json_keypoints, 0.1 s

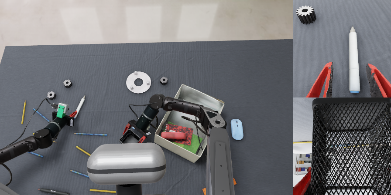R 340 18 85, -59 56 -58, -68 -73 0, 75. L 514 316 54, 76 -30 -57, -36 -93 0, 39. Camera 27 -46 1208, 43 -2 -90, -5 -100 0
{"right": {"points": [410.8, -49.4, 154.6, 372.4, 52.4, 85.1, 307.1, -17.0, 84.7]}, "left": {"points": [422.3, 352.0, 122.6, 503.2, 289.0, 53.6, 524.4, 343.6, 53.6]}}

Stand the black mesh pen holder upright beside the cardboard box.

{"right": {"points": [405.4, -43.2, 145.4, 355.2, 46.3, 76.2, 313.4, 1.8, 75.8]}, "left": {"points": [422.2, 351.7, 122.5, 503.1, 288.4, 53.7, 524.7, 343.8, 53.7]}}
